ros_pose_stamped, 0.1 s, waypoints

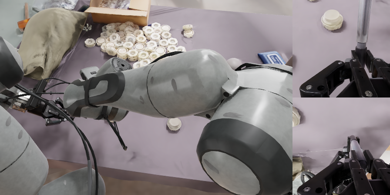R 359 346 158, -2 58 -82, -100 -4 0, 18. L 356 414 74, 3 -82 -57, -100 -3 0, 18. Camera -9 29 857, 55 8 -83, 14 -99 0
right_pose: {position: {x: 0.3590, y: 0.3459, z: 0.1576}, orientation: {x: -0.686, y: 0.662, z: 0.218, w: 0.211}}
right_gripper: {position: 0.0177}
left_pose: {position: {x: 0.3564, y: 0.4138, z: 0.0740}, orientation: {x: 0.638, y: -0.616, z: 0.332, w: 0.321}}
left_gripper: {position: 0.0179}

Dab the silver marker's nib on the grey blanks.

right_pose: {position: {x: 0.3576, y: 0.3558, z: 0.1476}, orientation: {x: -0.686, y: 0.661, z: 0.218, w: 0.212}}
right_gripper: {position: 0.0001}
left_pose: {position: {x: 0.3561, y: 0.4136, z: 0.0745}, orientation: {x: 0.637, y: -0.616, z: 0.333, w: 0.324}}
left_gripper: {position: 0.0000}
